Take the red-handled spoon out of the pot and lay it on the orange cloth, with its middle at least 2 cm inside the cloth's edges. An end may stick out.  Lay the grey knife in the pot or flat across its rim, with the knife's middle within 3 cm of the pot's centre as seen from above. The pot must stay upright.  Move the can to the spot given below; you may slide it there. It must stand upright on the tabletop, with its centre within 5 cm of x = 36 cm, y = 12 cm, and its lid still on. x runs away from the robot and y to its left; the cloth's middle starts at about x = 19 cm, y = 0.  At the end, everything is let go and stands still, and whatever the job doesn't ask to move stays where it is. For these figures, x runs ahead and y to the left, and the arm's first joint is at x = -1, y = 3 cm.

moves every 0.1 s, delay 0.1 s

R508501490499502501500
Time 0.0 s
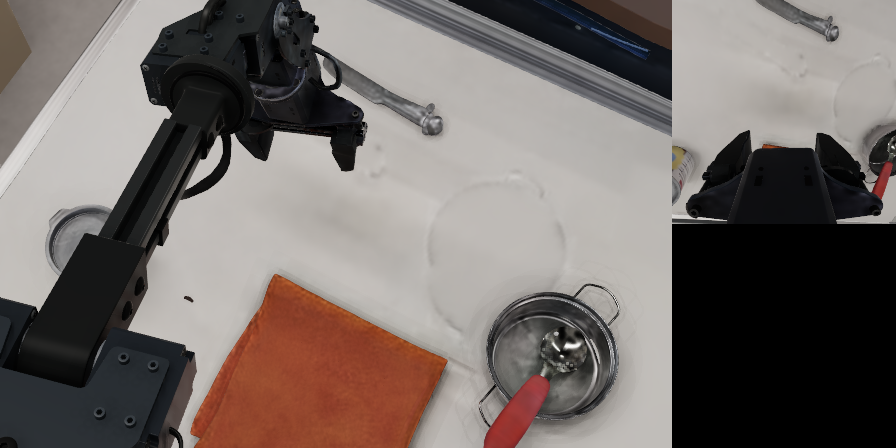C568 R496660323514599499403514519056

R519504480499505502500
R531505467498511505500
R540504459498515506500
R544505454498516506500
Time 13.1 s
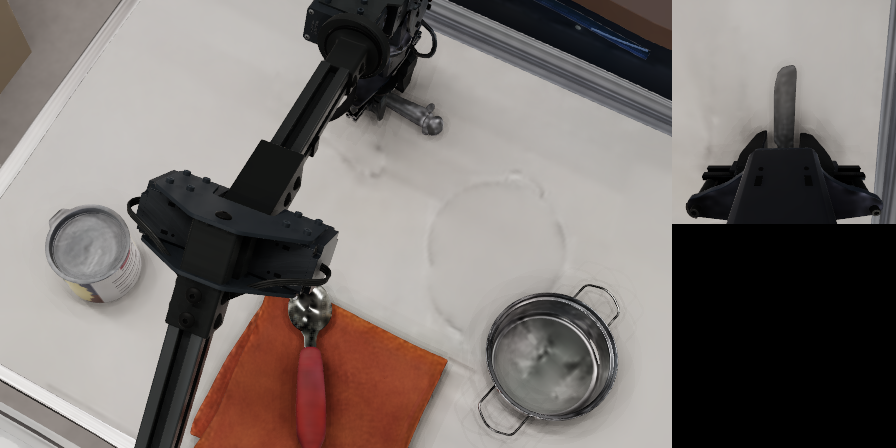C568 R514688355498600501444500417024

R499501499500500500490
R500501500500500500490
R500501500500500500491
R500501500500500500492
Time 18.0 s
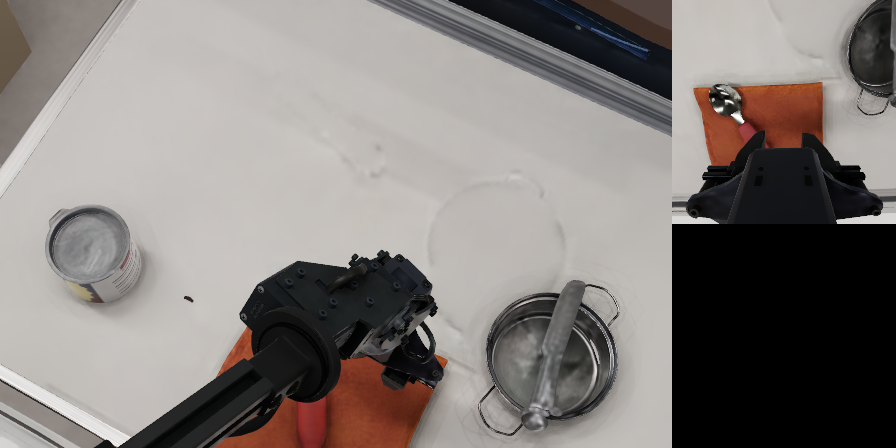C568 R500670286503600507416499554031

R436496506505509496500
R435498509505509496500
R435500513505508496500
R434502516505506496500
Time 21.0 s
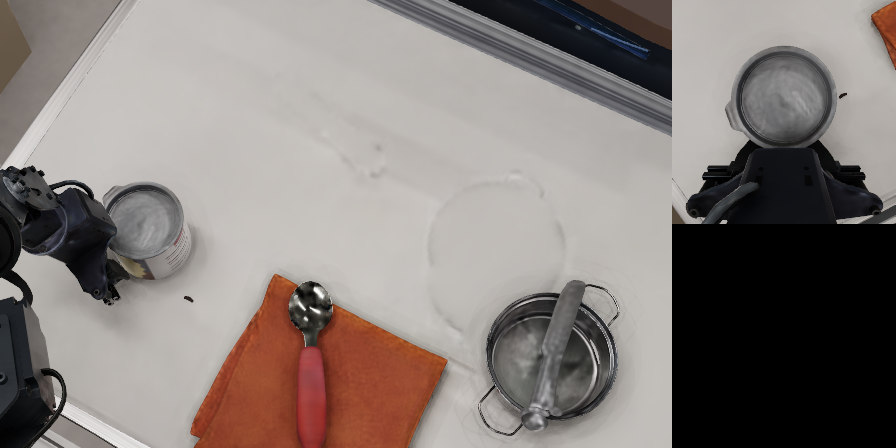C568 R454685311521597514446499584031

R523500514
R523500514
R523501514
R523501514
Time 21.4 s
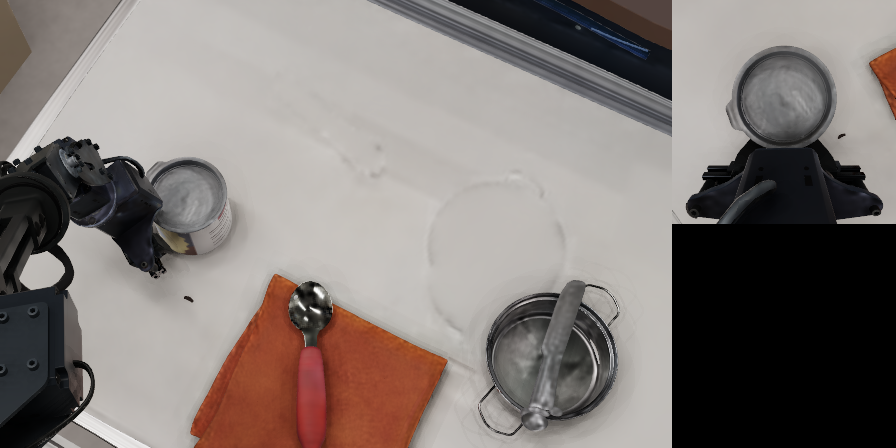C568 R462685316521597515445499584031

R523500514
R523500514
R524500514
R524501514
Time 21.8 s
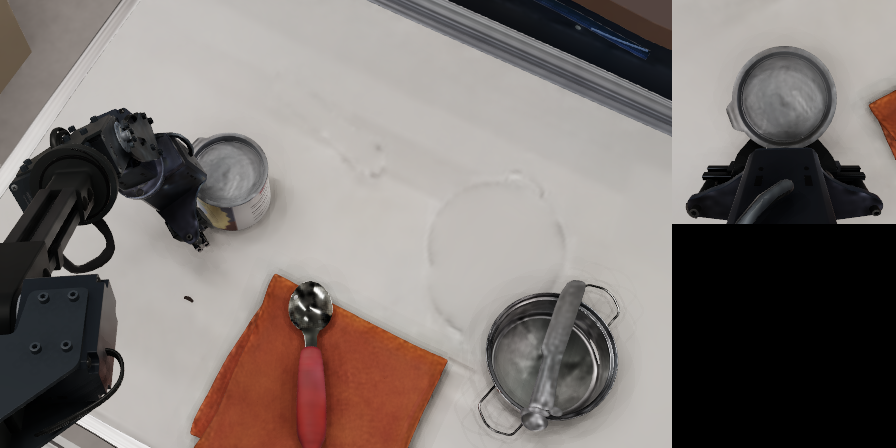C568 R471685323521597515445498584031

R522501512
R520501511
R516500508
R513501505
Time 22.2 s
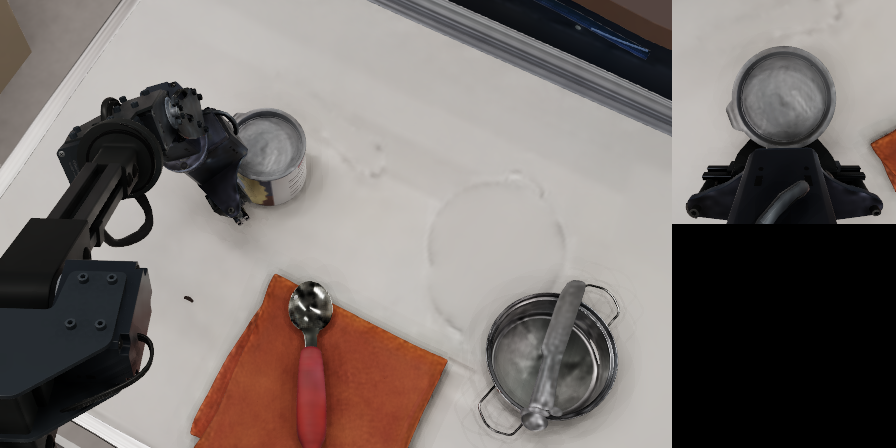C568 R477685327521596516446497584031

R508501502
R504501500
R502500500
R502500500
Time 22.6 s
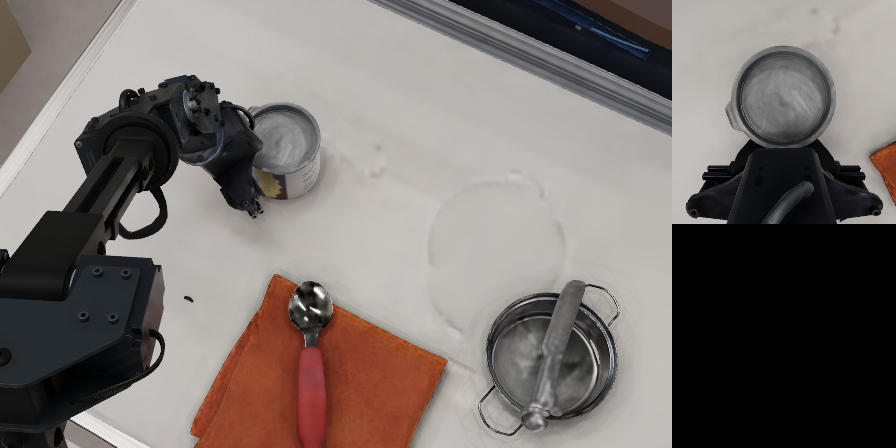C568 R478685328521597516446498584031

hold
R502500499
hold
hold
hold
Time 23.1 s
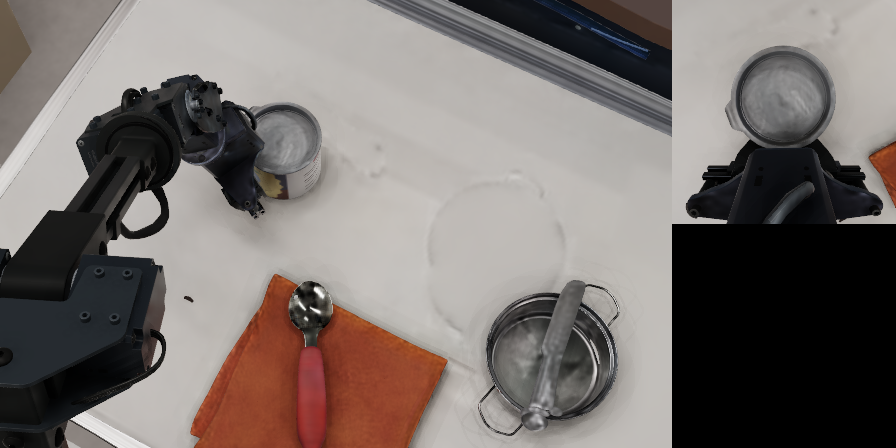C568 R478685327521597515446498584031

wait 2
R490493496
R480485491
R479472491
R481459494
R488461498
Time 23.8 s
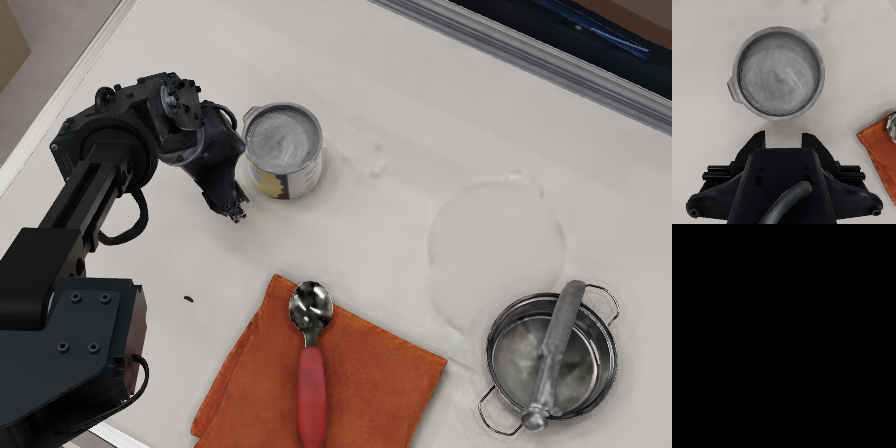C568 R473675323521597512447500585031

R493468500
R496482501
R496492501
R497497501
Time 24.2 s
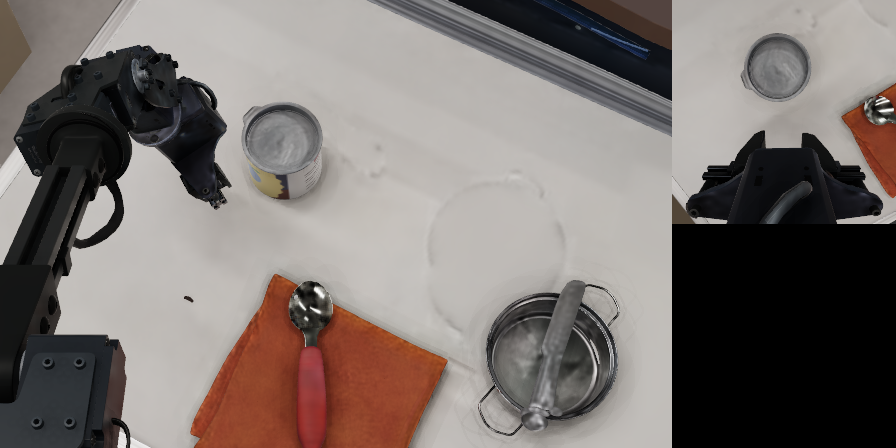C568 R472669323521597513448499585031

R497498501
R497498501
R497498501
R498498501
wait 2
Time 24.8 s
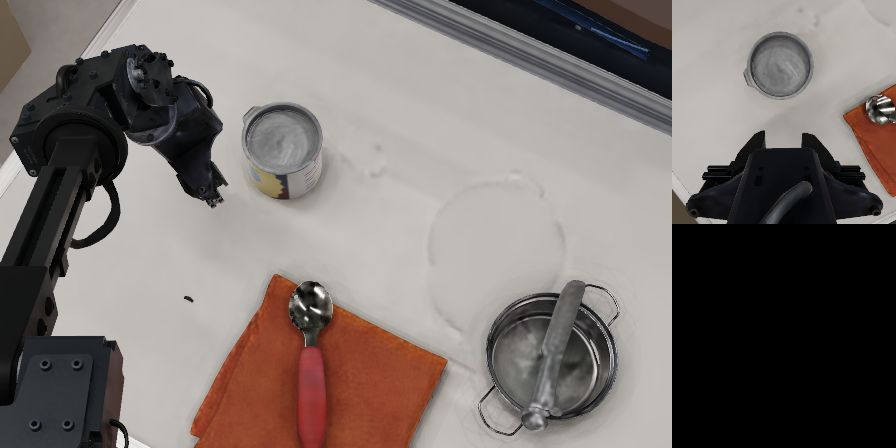C568 R472669323521597514447499585031

hold
hold
hold
hold
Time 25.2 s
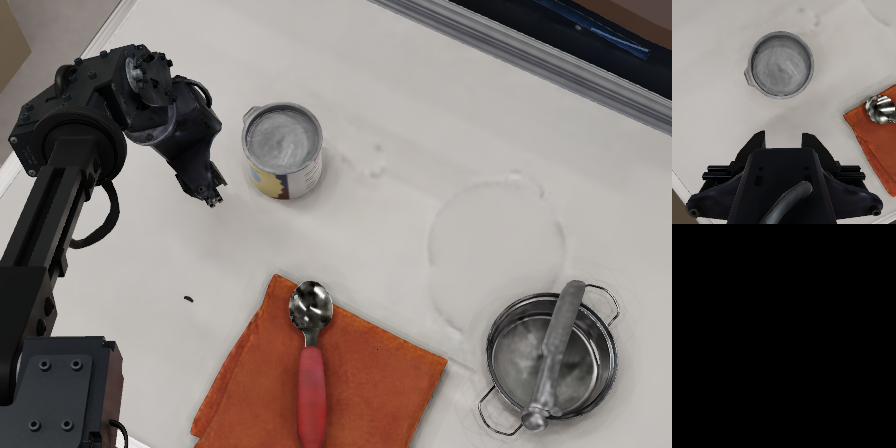C568 R472669323521597514447499585031

hold
hold
hold
hold
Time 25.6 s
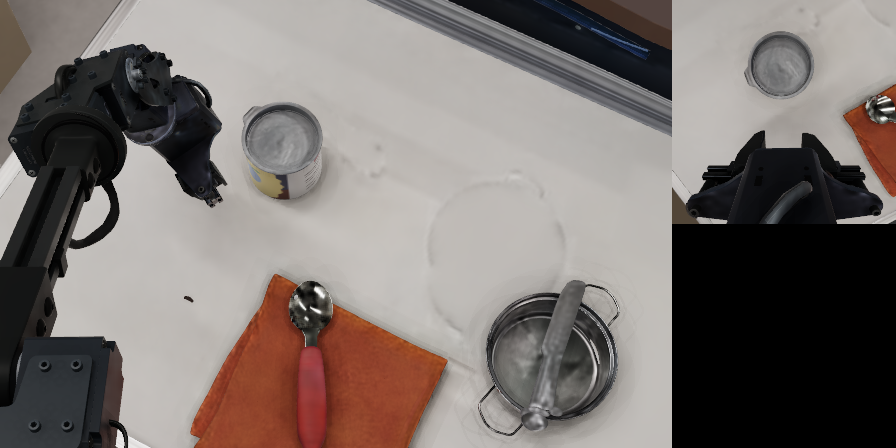C568 R472669323521597514447499585031

hold
hold
hold
hold
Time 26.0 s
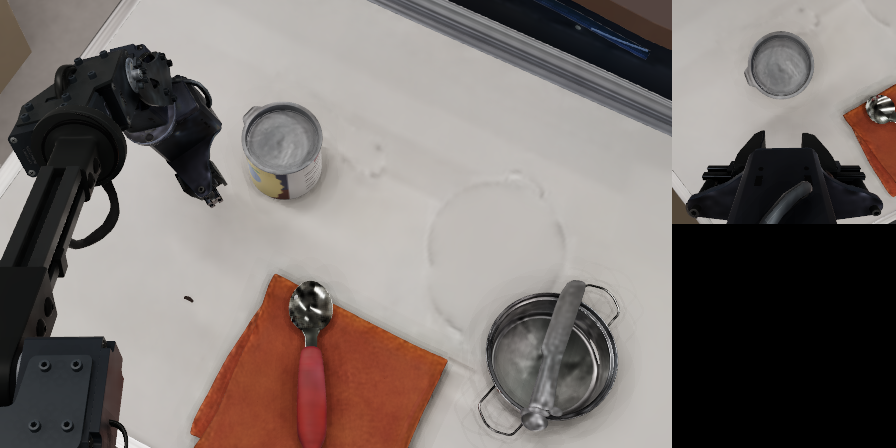C568 R472669323521597514447499585031

done
